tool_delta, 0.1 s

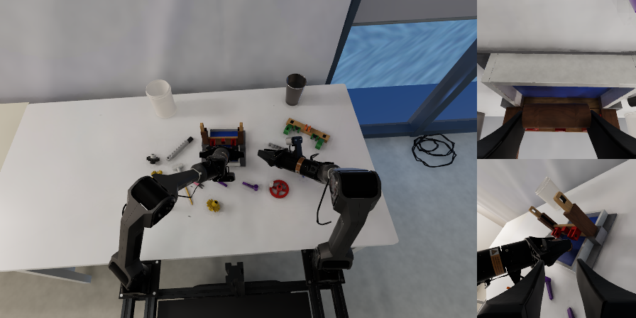R 71 846 498, -82 26 51, 53 68 51, 34. L -80 918 556, 4 71 71, -100 3 3, 69. Camera 979, -2 87 49, 100 3 0

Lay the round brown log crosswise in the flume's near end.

R500500500500500500499 L506505502497500501460
